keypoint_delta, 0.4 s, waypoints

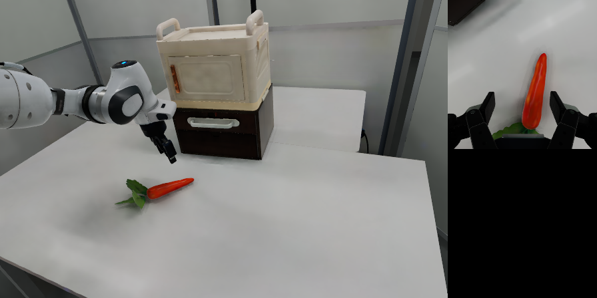R -263 543 819, 9 99 14, 60 6 -80, 75. Camera 667, -7 55 83, 99 13 0

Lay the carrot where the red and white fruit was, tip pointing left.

R475509476494508484484499466
